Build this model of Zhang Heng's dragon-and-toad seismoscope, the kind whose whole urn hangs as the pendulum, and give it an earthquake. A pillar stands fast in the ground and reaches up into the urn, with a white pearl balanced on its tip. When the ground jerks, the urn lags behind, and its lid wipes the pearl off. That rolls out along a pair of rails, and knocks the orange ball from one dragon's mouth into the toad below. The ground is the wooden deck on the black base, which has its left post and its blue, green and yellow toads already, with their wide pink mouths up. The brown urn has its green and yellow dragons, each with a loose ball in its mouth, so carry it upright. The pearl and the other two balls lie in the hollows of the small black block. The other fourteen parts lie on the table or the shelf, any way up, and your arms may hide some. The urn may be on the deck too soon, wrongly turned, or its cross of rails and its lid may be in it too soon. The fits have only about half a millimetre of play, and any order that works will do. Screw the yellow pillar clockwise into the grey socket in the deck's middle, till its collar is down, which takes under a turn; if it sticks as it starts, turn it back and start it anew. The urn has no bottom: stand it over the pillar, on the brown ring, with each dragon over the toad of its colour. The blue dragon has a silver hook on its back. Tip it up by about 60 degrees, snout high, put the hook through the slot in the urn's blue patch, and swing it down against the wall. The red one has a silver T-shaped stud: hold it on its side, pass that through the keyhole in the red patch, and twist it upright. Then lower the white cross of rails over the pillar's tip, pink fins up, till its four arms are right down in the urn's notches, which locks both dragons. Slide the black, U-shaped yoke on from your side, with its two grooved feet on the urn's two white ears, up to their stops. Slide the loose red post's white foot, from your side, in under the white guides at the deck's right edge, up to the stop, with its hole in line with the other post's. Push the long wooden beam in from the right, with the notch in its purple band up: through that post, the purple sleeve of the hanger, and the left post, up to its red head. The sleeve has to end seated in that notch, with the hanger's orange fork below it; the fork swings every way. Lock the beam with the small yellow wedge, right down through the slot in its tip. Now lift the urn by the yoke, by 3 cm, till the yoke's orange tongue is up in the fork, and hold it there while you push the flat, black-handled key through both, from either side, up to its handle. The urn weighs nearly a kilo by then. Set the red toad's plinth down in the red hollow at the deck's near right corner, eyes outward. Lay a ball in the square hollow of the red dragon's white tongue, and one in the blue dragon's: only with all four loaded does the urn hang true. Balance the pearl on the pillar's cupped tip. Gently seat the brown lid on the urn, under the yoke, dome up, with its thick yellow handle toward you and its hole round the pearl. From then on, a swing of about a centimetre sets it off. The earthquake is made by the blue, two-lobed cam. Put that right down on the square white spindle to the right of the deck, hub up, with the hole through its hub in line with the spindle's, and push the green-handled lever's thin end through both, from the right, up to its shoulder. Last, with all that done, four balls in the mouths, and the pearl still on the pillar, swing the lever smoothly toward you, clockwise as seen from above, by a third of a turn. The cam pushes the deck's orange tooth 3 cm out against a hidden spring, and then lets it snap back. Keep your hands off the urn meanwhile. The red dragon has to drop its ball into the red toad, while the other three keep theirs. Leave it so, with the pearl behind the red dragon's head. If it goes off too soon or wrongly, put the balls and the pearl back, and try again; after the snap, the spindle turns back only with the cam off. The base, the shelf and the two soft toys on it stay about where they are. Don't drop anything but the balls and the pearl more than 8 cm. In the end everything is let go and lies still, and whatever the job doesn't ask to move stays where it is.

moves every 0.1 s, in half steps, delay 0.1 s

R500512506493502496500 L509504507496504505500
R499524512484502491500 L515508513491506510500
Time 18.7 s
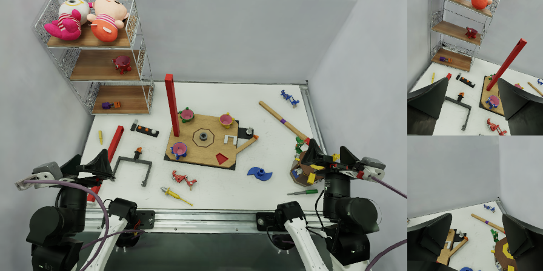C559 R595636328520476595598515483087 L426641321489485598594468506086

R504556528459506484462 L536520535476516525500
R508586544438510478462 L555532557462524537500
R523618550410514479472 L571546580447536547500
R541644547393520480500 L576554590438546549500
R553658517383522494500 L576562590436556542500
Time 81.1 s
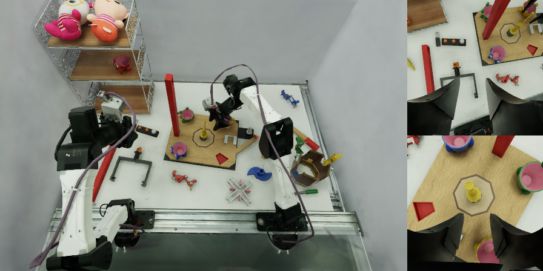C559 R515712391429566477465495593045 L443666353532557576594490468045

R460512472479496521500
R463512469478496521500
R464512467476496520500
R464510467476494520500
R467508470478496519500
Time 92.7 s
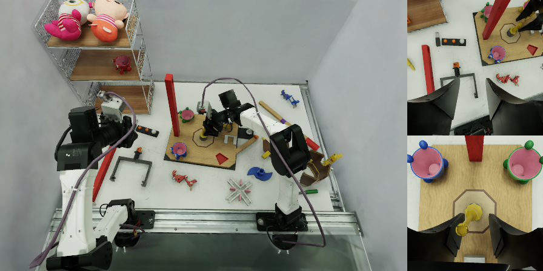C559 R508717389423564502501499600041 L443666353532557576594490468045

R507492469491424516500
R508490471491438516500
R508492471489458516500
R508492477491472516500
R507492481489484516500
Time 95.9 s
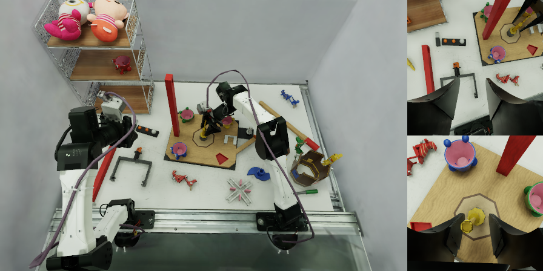C559 R506717387423556470464501593041 L443666353532557576594490468045

R496496499
R496498499
R496498499
R496498499
R496498499
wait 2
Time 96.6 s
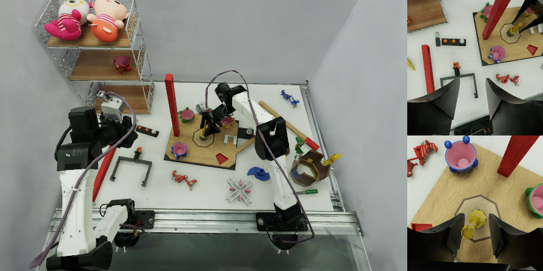C559 R505717386423556469463501593041 L443666353532557576594490468045

R503498503
R503498503
R501498502
hold
R501500502500500500460
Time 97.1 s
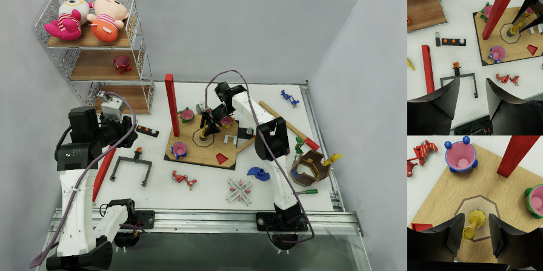C559 R506716386423557470463501593041 L443666353532557576594490468045

R501500502500500500460
R501500502500500500471
R501500502500500500484
R501500502500500500484
R501500502500500500484
hold
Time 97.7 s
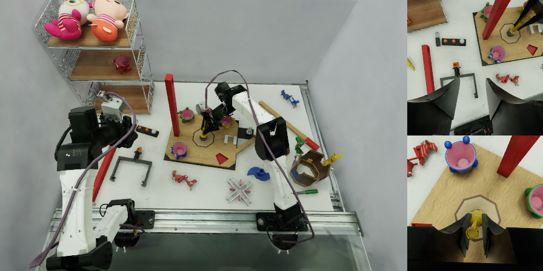C559 R506716386424557470463501593017 L443666353532557576594490468045

hold
R499504504
R496504505500502500490
R495504511502510501490
R493508519504518501490
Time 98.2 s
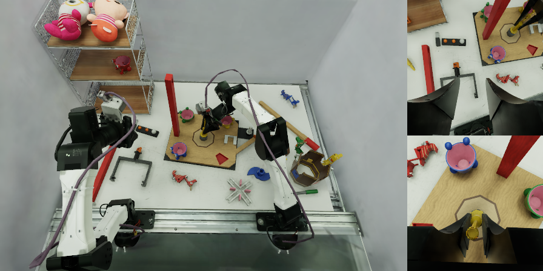C559 R505715386424557470464501593017 L443666353532557576594490468045

R491506524506532502490
R489498532508544500490
R491498531508558500490
R493498531506568500490
R496498530506578500490
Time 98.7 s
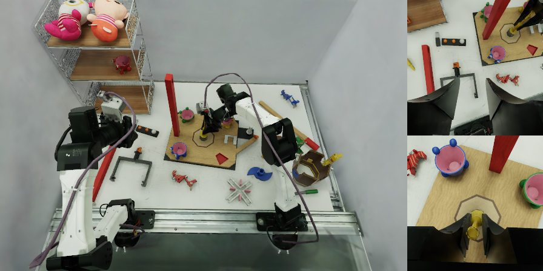C559 R505716387419558489486500599017 L443666353532557576594490468045

R498498531502584501490
R500498529499588502490
R504500528499590504490
R507500527499592504490
R509502526499592504490
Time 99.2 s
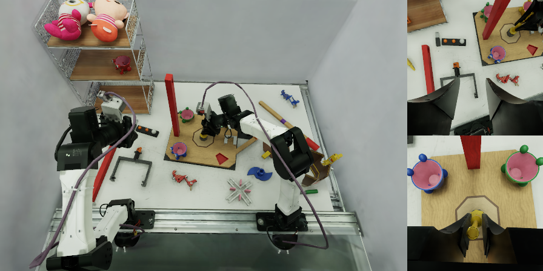C559 R505717388423559526531499595017 L443666353532557576594490468045

R512502524499594504490
R515504521499594504490
R519504520501594504490
R522506517501592504490
R523508513501592504490
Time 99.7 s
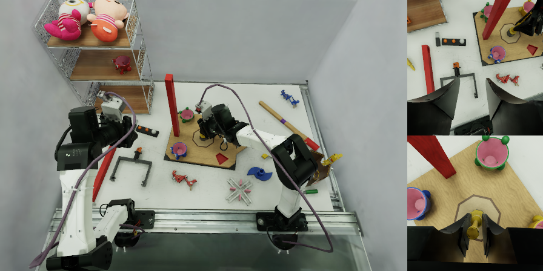C559 R506717389445560558573499569017 L443666353532557576594490468045

R526508510501592504490
R527510508501592504490
R528512504501592502490
R527516501498590499490
R528524497499590498490
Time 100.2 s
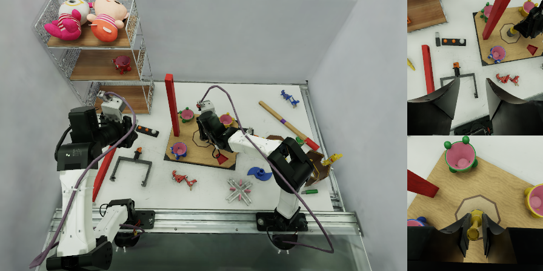C559 R507715390478559578596501527017 L443666353532557576594490468045

R529528494497590497490
R530530490499590496490
R529528487499590496490
R529526485500588494490
R525520486504580495490
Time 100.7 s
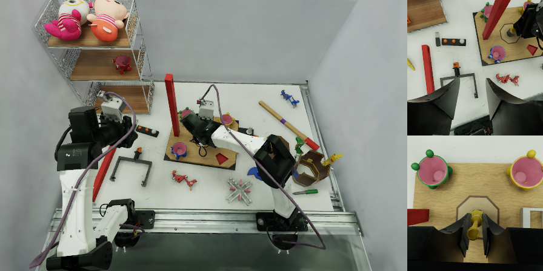C559 R509716390517562577598500478017 L443666353532557576594490468045

R520516487506570493490
R516514488509556496490
R511512491511544497490
R506512493511530497490
R503512497512518495490
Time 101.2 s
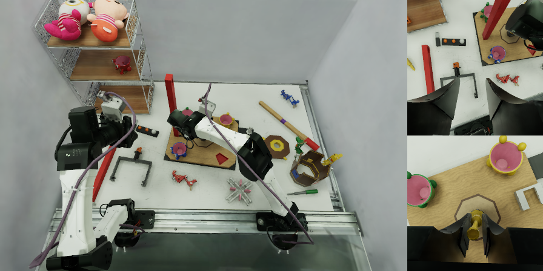C559 R510716390540562567586500449017 L443666353532557576594490468045

R501512496510510494490
R499512498510506493490
R499512498508504492526
R499510496507502490526
R493508496507498491524
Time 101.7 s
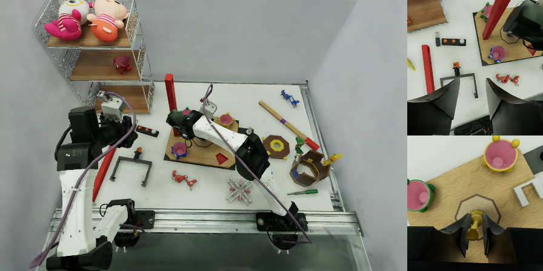C559 R509716389542562567583503445040 L443666353532557576594490468045

R492508498505494489500
R493506502505484491500
R488502507507474491500
R488500507506456493500
R481480509509440498500
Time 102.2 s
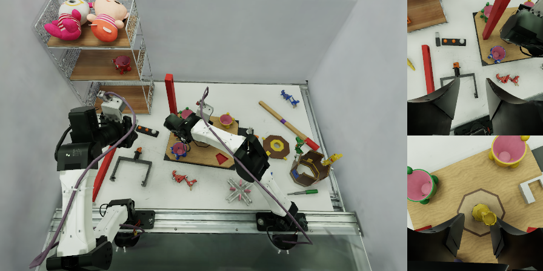C559 R507720387538561570588499453042 L443666353532557576594490468045

R478464512509422505500
R472458517510412509500
R474464520512402508500
R479474521513396506500
R483482522513394504500
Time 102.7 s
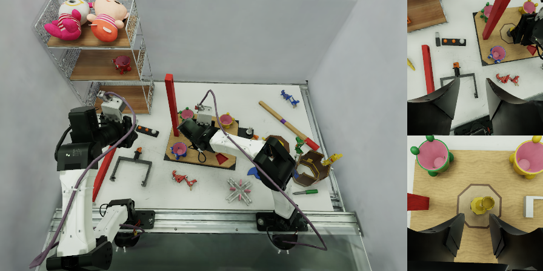C559 R507718384500563578600500500042 L443666353532557576594490468045

R481480517513390504500
R475478514515388506500
R476478506515386506500
R480480498513384506500
R483482493513384506500
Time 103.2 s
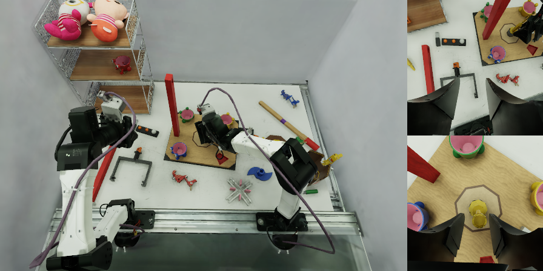C559 R509718386457564564583501556042 L443666353532557576594490468045

R487486486510384507500
R488488482510384507500
R489492480507384506500
R491502479503384505500
R497516472496388505500
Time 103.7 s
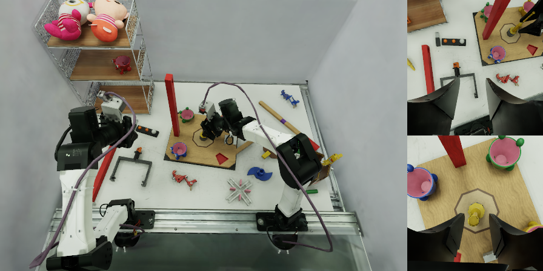C559 R508714388426561529535498593042 L443666353532557576594490468045

R506522464493392504500
R508518463490402507500
R508512463489410509500
R508510463489426511500
R510510465489440511500
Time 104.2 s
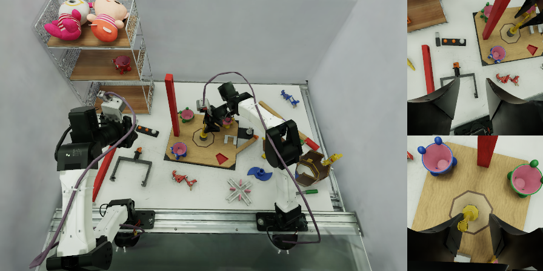C559 R507714390422562487481497598042 L443666353532557576594490468045

R511510470489458509500
R511510476489472509500
R511510476487484509500
R508510479487492509500
R506510485487496509500
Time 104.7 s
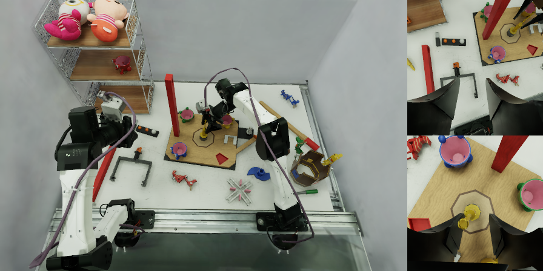C559 R507714388426562473464497593042 L443666353532557576594490468045

R505508491487498509500
R503508490487498509500
R502510494489500509500
R502510494489500509500
R502508494492500506500
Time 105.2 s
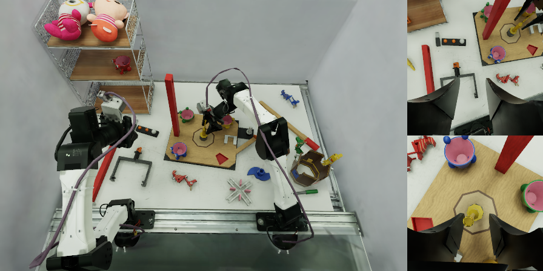C559 R508714388425559471463498593042 L443666353532557576594490468045

R500508494493500504500
R500508492
R500506494
R501504496
hold
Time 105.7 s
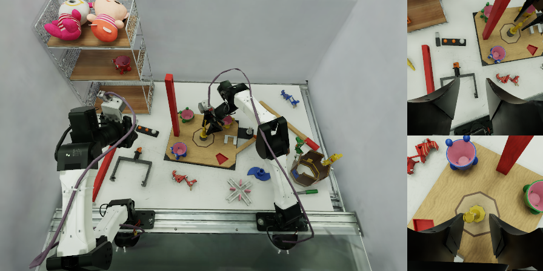C559 R508715387423556469463500593042 L443666353532557576594490468045

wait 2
R498500506502504499500
R495500511502508499500
R493498517504518499500
R489488526510528501500
R488474528512544501500
R485450537520558502500
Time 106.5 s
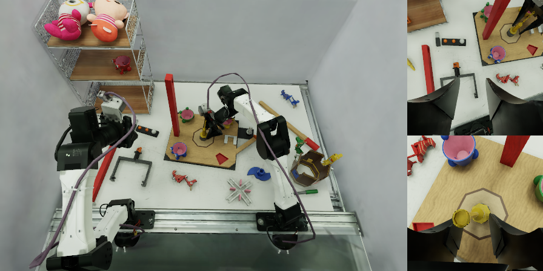C559 R509722385422556473473508596042 L443666353532557576594490468045

R486444542523572500500
R484444550523582500500
R480448550523588500500
R479450552522594502500
R481450553522598504500
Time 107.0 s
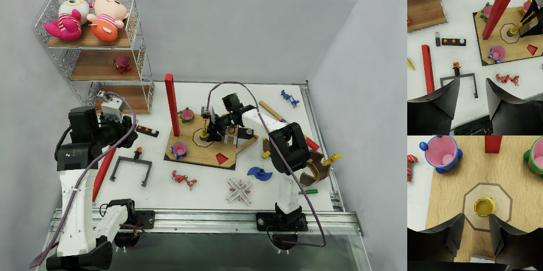C559 R510722383422562505514509599042 L443666353532557576594490468045

R485446554523600507500
R482442557524590509500
R482438557526580510500
R482440557526562511500
R481442553524546511500
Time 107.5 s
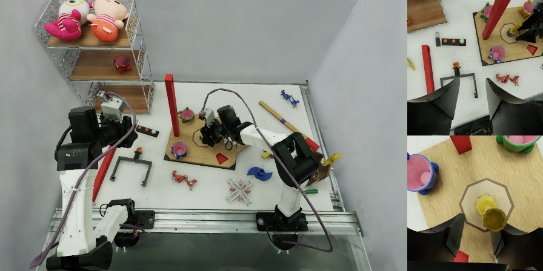C559 R509724383434565538554506584042 L443666353532557576594490468045

R485444548522532510500
R484444543522522510500
R485446539523516508500
R483446537523514508500
R484446535523512508500
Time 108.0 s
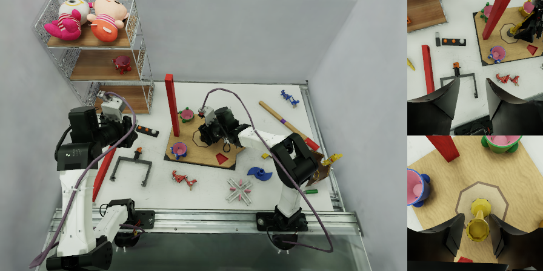C559 R509723385438565544562505579042 L443666353532557576594490468045

R482446534523510508500
R484446535523510508500
R485448531520508510500
R486452527516506509500
R490458520512504508500
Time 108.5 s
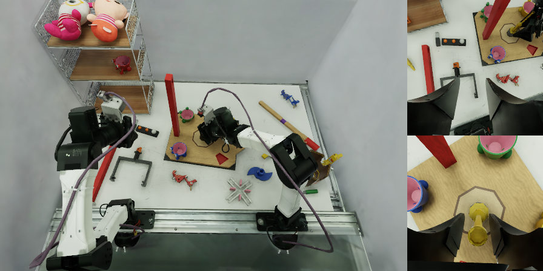C559 R507721387439561550564502577042 L443666353532557576594490468045

R494468515509502505500
R496484505
hold
R501508496
R502510494
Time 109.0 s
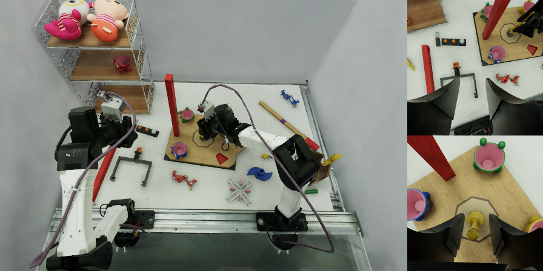C559 R506716390438557554565500576042 L443666353532557576594490468045

R502510494
R502510494
R501510496
R501510496
R501510496
R501510496
R501508496
R501508496498498499460
R501508496498498499460
R501506498498500499471
R504506501501500498485
R504506501501500498485
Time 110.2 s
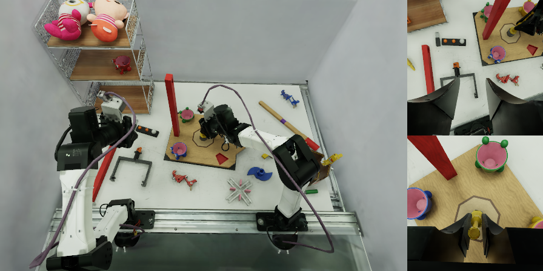C559 R506716389437557553565501576016 L443666353532557576594490468045

R504506501500502500485
R504506501
R504506501
R502506501501500498490
R502506499501498498490
R501506496501490498490
R501508496499484498490
R500508492499472498490
R496510486497460497490
R496510484494450498490
R496510484494442498490
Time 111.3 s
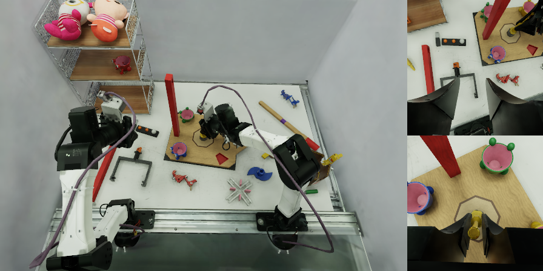C559 R505716389431557545554498584016 L443666353532557576594490468045

R499510483494438498490
R499512481494436498490
R502512480495434496490
R502512478495434496490
R507506477494434498490
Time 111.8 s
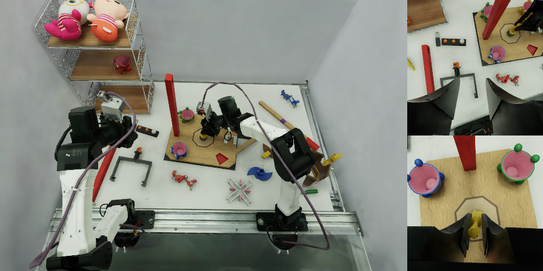C559 R505716388421558518522499598016 L443666353532557576594490468045

R509506476496434501490
R511506474496434501490
R513504475496434501490
R512502479495440503490
R511500482497444503490
